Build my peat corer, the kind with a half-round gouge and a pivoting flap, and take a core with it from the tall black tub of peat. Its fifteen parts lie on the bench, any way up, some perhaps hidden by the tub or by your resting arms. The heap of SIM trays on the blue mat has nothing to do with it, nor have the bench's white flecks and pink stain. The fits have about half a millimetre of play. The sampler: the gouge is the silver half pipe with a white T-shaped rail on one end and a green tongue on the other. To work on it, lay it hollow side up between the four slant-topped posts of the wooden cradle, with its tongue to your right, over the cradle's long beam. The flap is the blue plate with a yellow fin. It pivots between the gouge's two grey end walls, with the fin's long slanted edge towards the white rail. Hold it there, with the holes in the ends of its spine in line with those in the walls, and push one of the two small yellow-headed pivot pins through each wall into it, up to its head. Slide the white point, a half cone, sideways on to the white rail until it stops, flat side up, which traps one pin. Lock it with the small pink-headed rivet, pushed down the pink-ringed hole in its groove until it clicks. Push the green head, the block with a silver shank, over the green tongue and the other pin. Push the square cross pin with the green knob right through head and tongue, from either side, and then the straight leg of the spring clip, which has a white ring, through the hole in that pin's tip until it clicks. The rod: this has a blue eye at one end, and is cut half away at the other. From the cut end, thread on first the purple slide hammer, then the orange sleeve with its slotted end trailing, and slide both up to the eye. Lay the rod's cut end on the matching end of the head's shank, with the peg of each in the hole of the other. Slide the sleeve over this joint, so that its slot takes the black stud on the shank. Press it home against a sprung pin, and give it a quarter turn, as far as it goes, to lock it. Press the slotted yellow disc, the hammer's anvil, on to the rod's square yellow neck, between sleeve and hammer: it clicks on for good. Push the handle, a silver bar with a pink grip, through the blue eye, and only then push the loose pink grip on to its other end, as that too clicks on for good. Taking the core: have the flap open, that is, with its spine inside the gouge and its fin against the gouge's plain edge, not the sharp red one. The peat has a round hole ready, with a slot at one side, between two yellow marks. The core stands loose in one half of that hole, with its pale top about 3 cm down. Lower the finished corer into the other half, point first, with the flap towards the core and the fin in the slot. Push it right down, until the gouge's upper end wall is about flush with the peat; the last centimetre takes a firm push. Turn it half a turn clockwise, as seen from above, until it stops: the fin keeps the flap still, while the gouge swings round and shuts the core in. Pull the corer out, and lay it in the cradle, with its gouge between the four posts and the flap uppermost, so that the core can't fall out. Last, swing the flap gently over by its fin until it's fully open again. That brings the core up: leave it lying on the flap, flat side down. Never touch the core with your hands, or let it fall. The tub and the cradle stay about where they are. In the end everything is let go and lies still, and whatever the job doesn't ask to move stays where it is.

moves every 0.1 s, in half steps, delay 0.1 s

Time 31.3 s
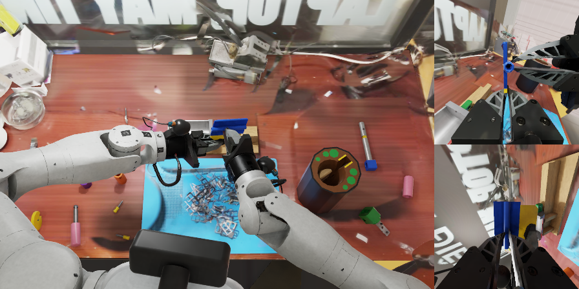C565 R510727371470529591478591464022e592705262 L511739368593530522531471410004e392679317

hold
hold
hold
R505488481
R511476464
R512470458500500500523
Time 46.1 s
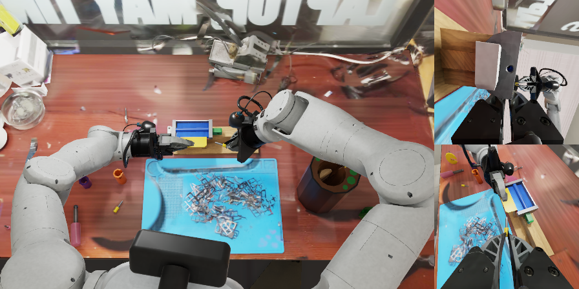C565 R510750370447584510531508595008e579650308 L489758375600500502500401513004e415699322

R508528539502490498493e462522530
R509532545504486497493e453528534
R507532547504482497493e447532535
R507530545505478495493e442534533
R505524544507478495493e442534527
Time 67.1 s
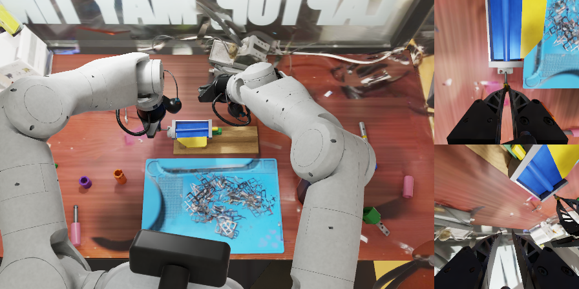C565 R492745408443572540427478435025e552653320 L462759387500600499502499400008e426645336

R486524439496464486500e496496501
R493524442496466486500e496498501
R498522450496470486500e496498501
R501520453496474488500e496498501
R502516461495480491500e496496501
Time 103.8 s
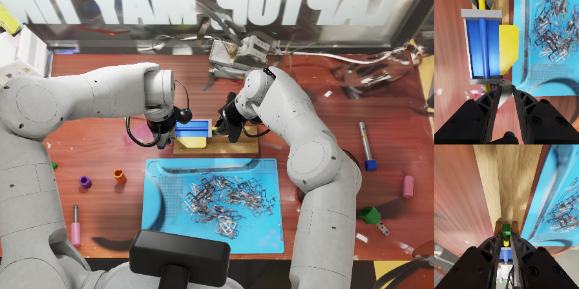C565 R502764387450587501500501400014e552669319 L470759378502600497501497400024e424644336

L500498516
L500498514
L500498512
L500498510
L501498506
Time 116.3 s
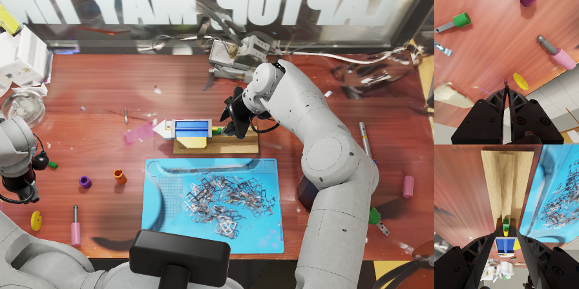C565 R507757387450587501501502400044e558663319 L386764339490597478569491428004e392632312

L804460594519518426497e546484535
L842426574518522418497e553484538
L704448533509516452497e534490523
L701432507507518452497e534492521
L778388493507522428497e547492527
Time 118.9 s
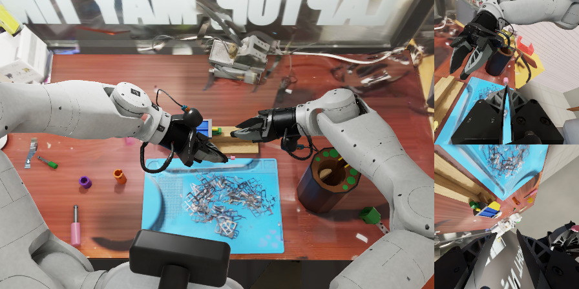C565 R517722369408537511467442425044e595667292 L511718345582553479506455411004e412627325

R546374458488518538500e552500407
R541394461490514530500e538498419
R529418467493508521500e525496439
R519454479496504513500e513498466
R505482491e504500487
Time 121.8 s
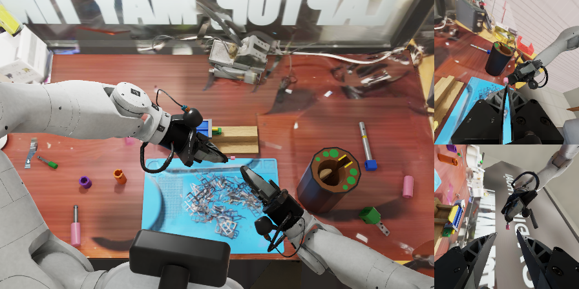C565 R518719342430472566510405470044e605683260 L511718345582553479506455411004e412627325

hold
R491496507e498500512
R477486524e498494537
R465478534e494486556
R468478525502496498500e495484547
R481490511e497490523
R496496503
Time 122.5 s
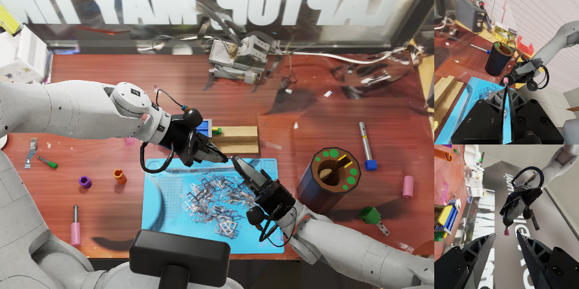C565 R513716347430472565509405469044e604682266 L511718345582553479506455411004e412627325

R498500500
hold
hold
R500500500500500500460
R500500500500500500460
R498500500500500500471
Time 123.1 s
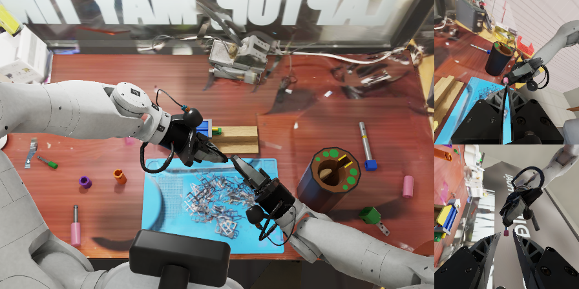C565 R513716347430472565509405469019e604681267 L511718345582553479506455411004e412627325

R500500500500500500491
R500500500500500500493
R500500500500500500493
R500500500500500500493
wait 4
L500500500500500500514
L500500500500500500512
L500500500500500500508
hold
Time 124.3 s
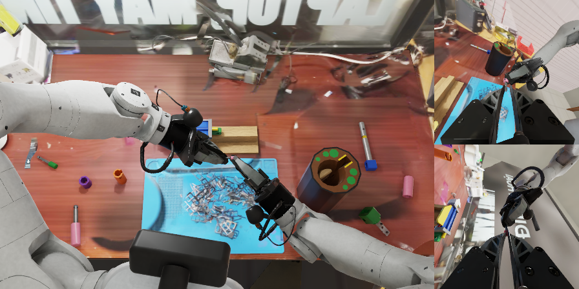C565 R513716347430472565509405469009e604681267 L511718345582553479506455411015e412627324

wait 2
L484490502
L469478507
L461470512500500500540
L462468514500500500540
L478480512502500500540
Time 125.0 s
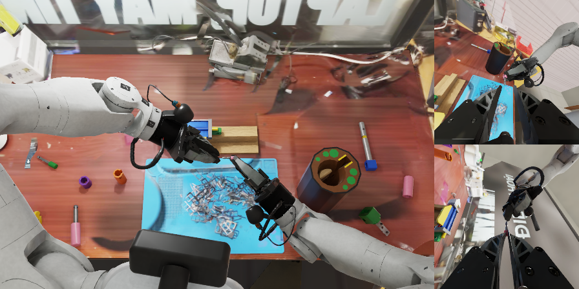C565 R513716347430472565509405469009e604681267 L504713347582553478506454412048e409625322

L493492507502498500522
L498498500500500500510
hold
hold
hold
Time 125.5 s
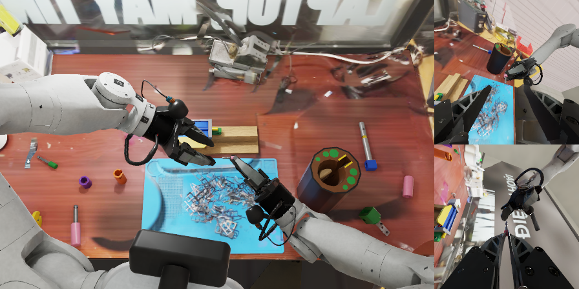C565 R513716347430472565509405469009e604681267 L503712347582553478506454411070e407625321

hold
L494504511504500499500e498504502
L480518542514504502500e499514508
L459536577527510506500e501528518
L436554607534514513500e502540524
L412568621537514518500e500548526
L392578622538514522500e500552524
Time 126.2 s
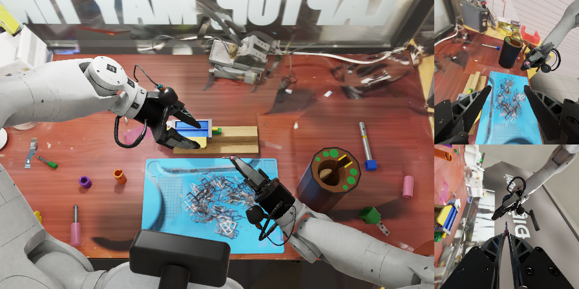C565 R513716347430472565509405469009e604681267 L490722368575565485499479402070e407631324

L379580610533514527500e499554522
L379574592527512528500e499550518
L397558567520508523500e498540512
L433538537510504515500e499526508
L474516514503502506500e501512504
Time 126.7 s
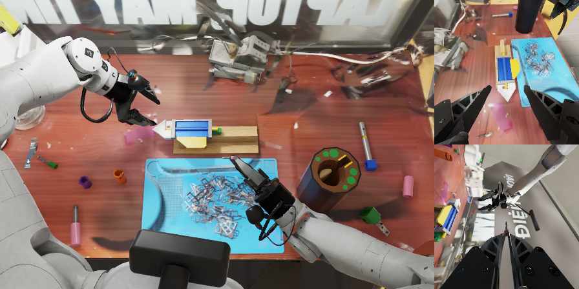C565 R513716347430472565509405469009e604681267 L463738389558582495491500400070e407641328

L496504503
hold
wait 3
R482500503502494498492e496502511
R439502512508480487492e486506541
R392506523518464471492e471506575
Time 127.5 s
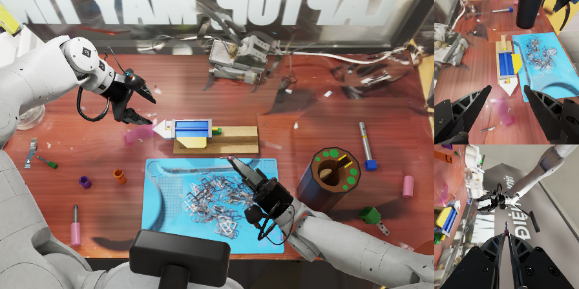C565 R507717348424474560507405468009e601681273 L462738389557582495491500400070e407642328

R361506532528456459492e456500604
R352510537534454448492e441486616
R361516542539458441492e431472616
R386514548542466445492e431464602
R416510545535476454492e439464578
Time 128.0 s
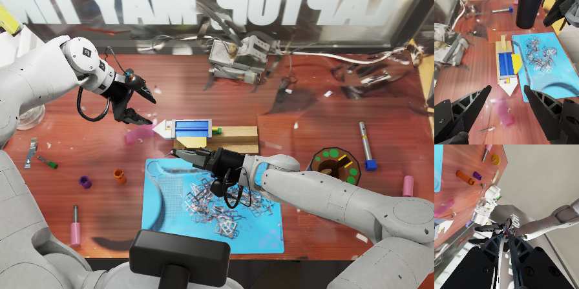C565 R474722354403501524485419444009e591679294 L462738389557582495491500400070e407642328

R453504534524488472492e461474547
R482500517511496490492e484488517
R499504506
R503504504
hold
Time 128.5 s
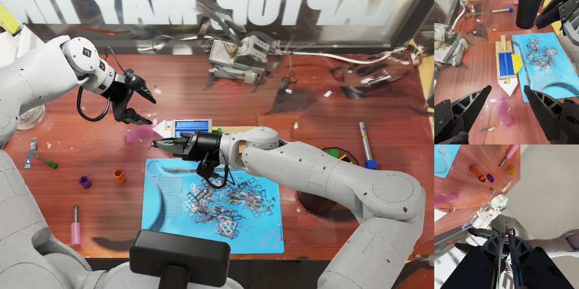C565 R465722359402514517478430432009e581674305 L462738389557582495491500400070e407642328

hold
R497520509504498489492e489494510
R488568528519490465492e461484534
R489610560537484436492e426468556
R506622602550484419492e403456564
R527594633558486416492e394450557
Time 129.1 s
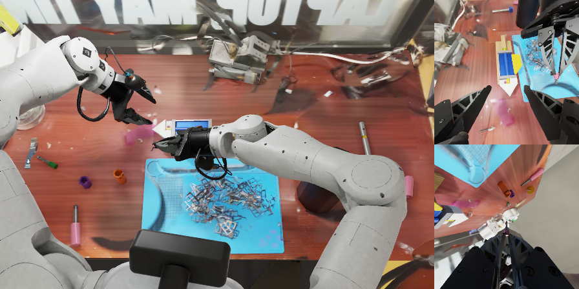C565 R463740367411544514465454418009e573671311 L462738389557582495491500400070e407642328

R536552638555490427492e403452541
R528514603539494453493e435466524
R513500547517498481492e473486508
R506500511
hold
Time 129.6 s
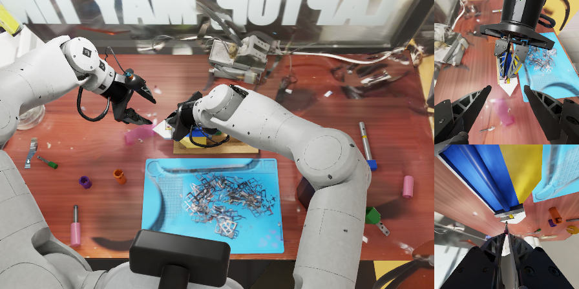C565 R469750390436571528461501408009e555663319 L462738389557582495491500400070e407642328

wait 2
R500504500
R500506500
R500510500
R500506500
R500506500
R500506500
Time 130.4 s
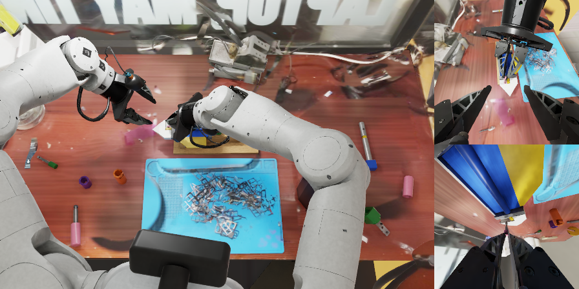C565 R469751390436571528461501408009e555663319 L462738389557582495491500400070e407642328

R500510500
R500506500
R498506500
R498506500
R500508500500498500492
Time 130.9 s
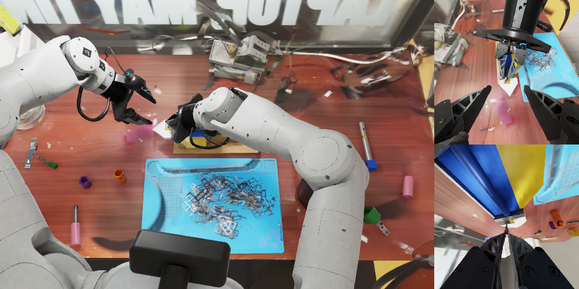C565 R469753390436571528461501408009e555664319 L462738389557582495491500400070e407642328

R500506502
R500506500
R498508498
R500506500
R500506500
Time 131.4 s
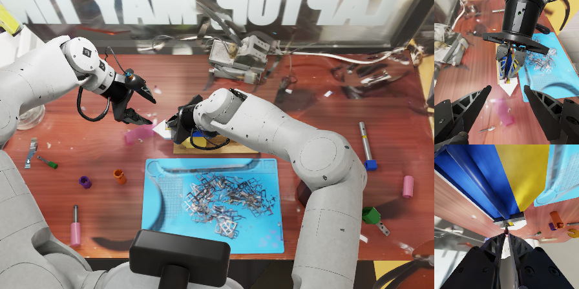C565 R469754390436571528461501408009e554665319 L462738389557582495491500400070e407642328

R500506500
R498508500
R500510500
R500508500
R500508500
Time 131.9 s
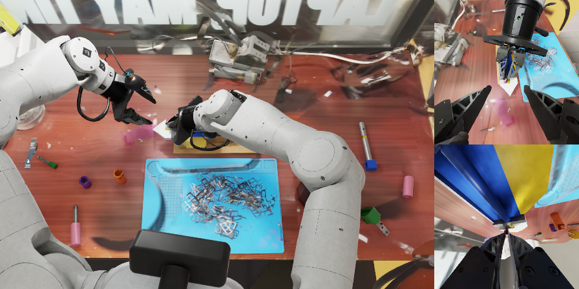C565 R468755390436571528461501408009e554666320 L462738389557582495491500400070e407642328

R502508500
R502508500
R502506500
R502504500
hold
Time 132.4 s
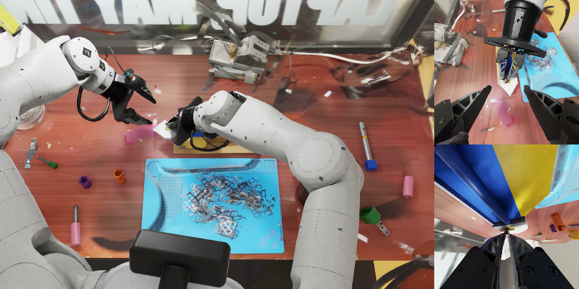C565 R468756390435571528461501408009e553667320 L462738389557582495491500400070e407642328

R502504500
R502504500
hold
R502502500500500498514
R500500500500500500509
R498498500500500500505
hold
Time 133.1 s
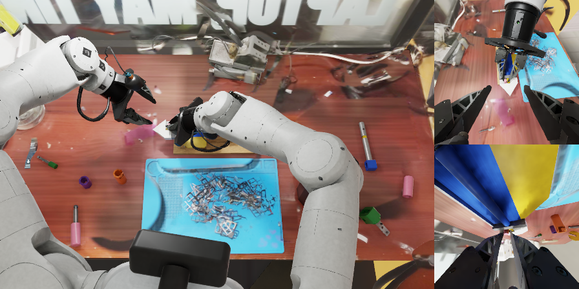C565 R469757390436572528461501408018e553666320 L462738389557582495491500400070e407642328

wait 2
R498484500
R498470500
R500476502500500502492
R505488503500500502492
R504498499500500500488
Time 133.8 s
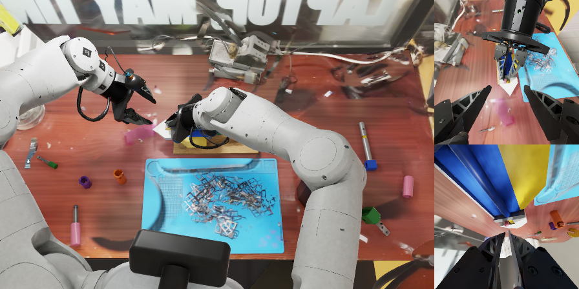C565 R469753390435571527462501408009e554665320 L462738389557582495491500400070e407642328

R502498500500500500492
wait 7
R500502500
R500506500
R500508500
R500508500
R500508500
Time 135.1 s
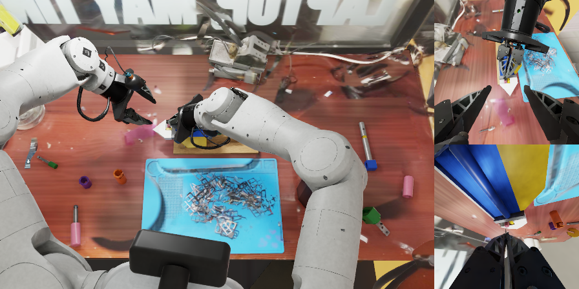C565 R469754390435571528461501408000e554665319 L462738389557582495491500400070e407642328

R498510500
R498508500
R498508498
R500510500
R500508500
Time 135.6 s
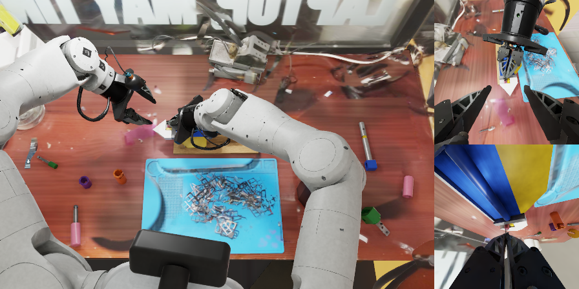C565 R469755390435571527461501408000e554666319 L462738389557582495491500400070e407642328

R500508500
R498508500
R498508498
R500510498
R500510500
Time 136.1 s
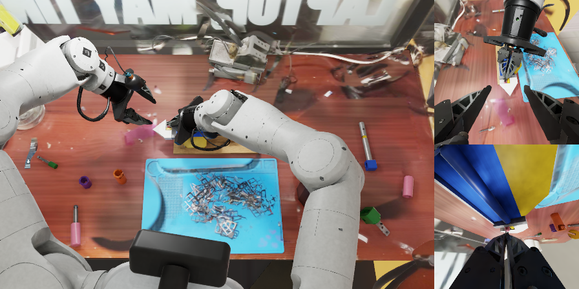C565 R469756390435571528461501408000e554667319 L462738389557582495491500400070e407642328

R500508500
R498508498
R498508498
R498508500
R500506500
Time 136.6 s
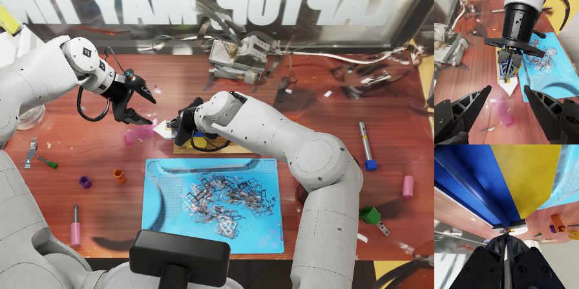C565 R469757390435571528461501408000e553667319 L462738389557582495491500400070e407642328

R500504500
R500504498
R500504498
R500504498
R500504498
R500504500
hold
R502476500500500500535
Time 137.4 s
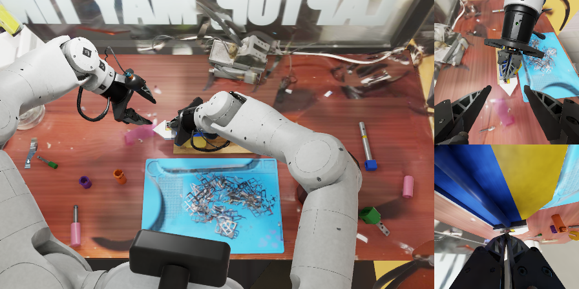C565 R469758390435571528462501408000e553667320 L462738389557582495491500400070e407642328

R502450500500500500535
R499432504502502502540
R497432505502500502523
R496458503500500502510
R499480504
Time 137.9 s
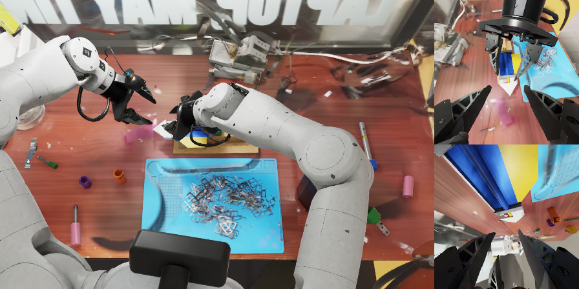C565 R469746390436571528462501408052e556661319 L462738389557582495491500400070e407642328

R498494500
R498494502
R498494502
R498494502
R500496502
R500496502
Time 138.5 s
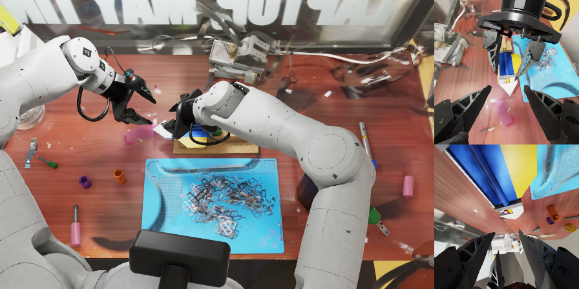C565 R469746390435571528461501408052e557660319 L462738389557582495491500400070e407642328

hold
hold
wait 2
R521498505502500498500e508494497
R580494518501502494500e533476489
R658484528500508488500e563454476
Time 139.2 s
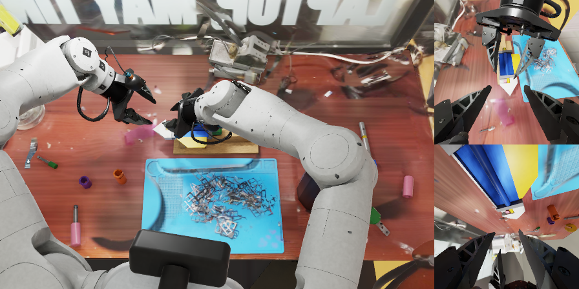C565 R475745391436572528461501408052e562656316 L462738389557582495491500400070e407642328

R725470528502514486500e590436456
R760456508500516486500e605428435
R774448478495520491500e610430414
R759444445492522499500e605438397
R724450418493520507500e596454386
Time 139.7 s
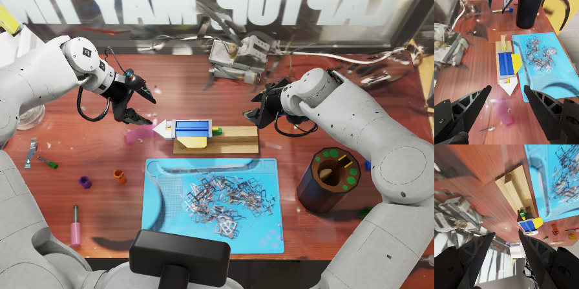C565 R538734389447577534447502415052e584643300 L462738389557582495491500400070e407642328

R675460404492518513500e579472386
R625470406493514517500e561488397
R579480423497510517500e542496421
R541490451498506510500e525500450
R513496480e509500480
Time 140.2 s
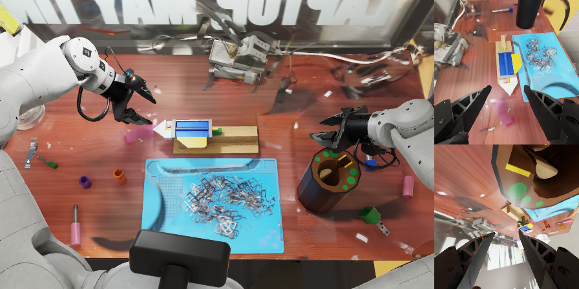C565 R568727368441572537439490422052e599638278 L462738389557582495491500400070e407642328

R501500496
hold
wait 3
R518496497502502498500e503500491
R568484497507506495500e511500470
R636468489517514491500e521506442
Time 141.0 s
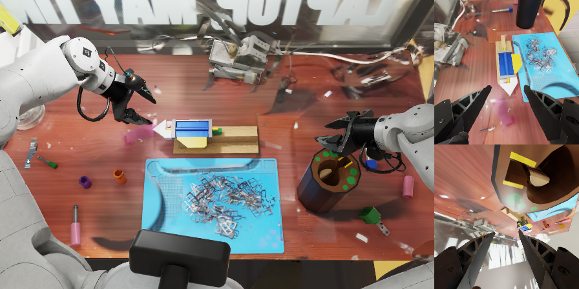C565 R573726367443572539438492422052e602639272 L462738389557582495491500400070e407642328

R692462470522522488500e529514416
R719470438522526488500e531530400
R718494405519526491500e528552394
R695532374516522496500e522576397
R650574361510518500500e512596409
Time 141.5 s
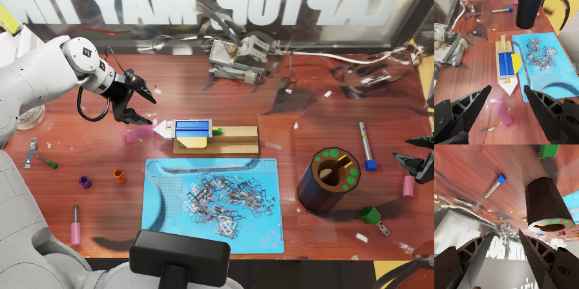C565 R624724348458568560425511435052e607650252 L462738389557582495491500400070e407642328

R596614362505512505500e503612429
R534638381502502510500e493618455
R482646412498494512500e485612482
R450636441496488513500e482600503
R438614463496486513500e480586515
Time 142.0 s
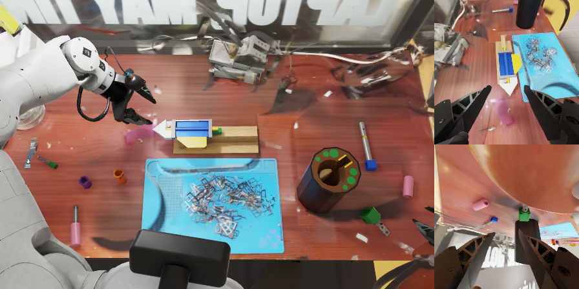C565 R630759319451565558426504433052e607675240 L462738389557582495491500400070e407642328

R442584481498486510500e483564519
R463548494499490506500e488536516
R488518500e497512507
hold
hold
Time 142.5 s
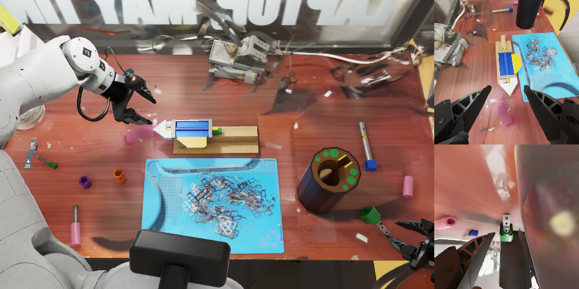C565 R621770316444563553431499428052e604687243 L462738389557582495491500400070e407642328

hold
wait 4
R488514512e498504500
R466538532e493518509
R457544535e492520511
R473520520e496510503
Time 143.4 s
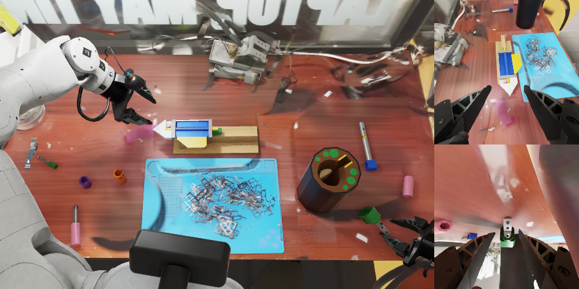C565 R616776320444563554431499428052e603688244 L462738389557582495491500400070e407642328

R495504505
hold
hold
hold
R500498500500502498460
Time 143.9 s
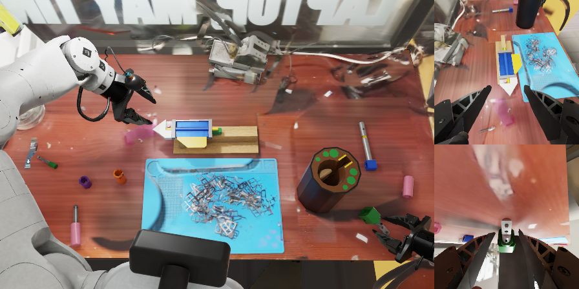C565 R616777321444563553431500428052e603690245 L462738389557582495491500400070e407642328

R500500500500502498460
R500498498500500500463
R500500502500500500482
R500500502502500500485
R500500502502500500485
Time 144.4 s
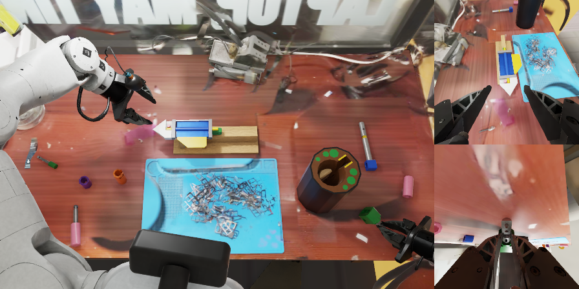C565 R616777321444564554431500428016e603688244 L462738389557582495491500400070e407642328

R500500500500500500485
R500454500
R500410500
R502436498
R493486495
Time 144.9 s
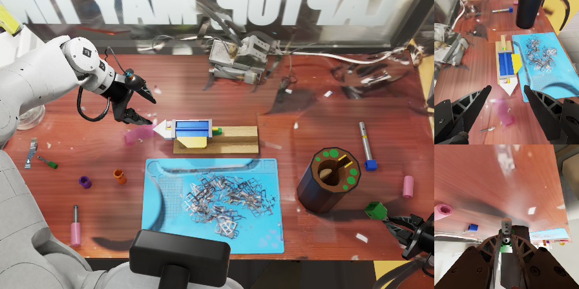C565 R616765322445563554430501428016e606680241 L462738389557582495491500400070e407642329

R493504497
hold
hold
L510522496498496502500e498512502
L524566488497488509500e490536504
L531594479500484512500e482556503
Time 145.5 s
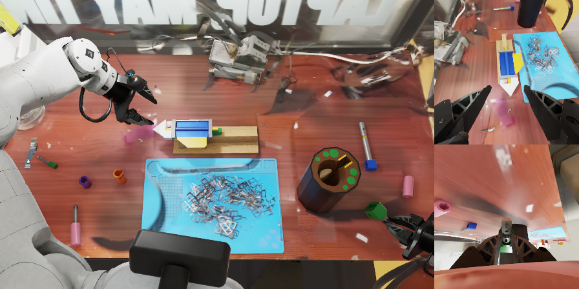C565 R616765321444563554431500428016e606678240 L464744390554584498495500400070e406644329

L525578476500488510500e482548499
L512536484498494502500e490524498
L503508495
hold
hold
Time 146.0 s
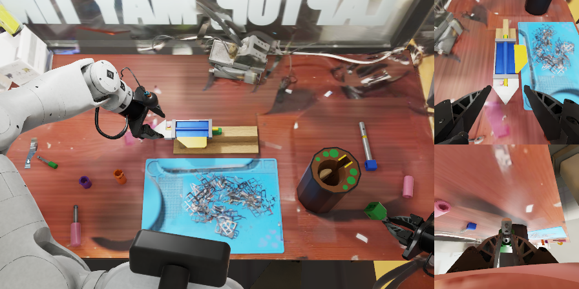C565 R616765321444563554431500428016e606678240 L467754387551586501501500400070e405652329

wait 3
L508514501e507508505
L523540503502500500500e518528513
L528548500e521534515
L517530495e513522508
L506510497
hold
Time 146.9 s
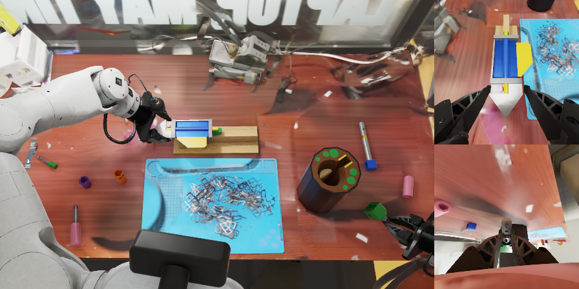C565 R616765321444563554431500428016e606678240 L471760387551586501501501400070e407656331

hold
hold
L500500500500502500460
L500500500500502500460
L500500500500500500460
L500500500500500500460
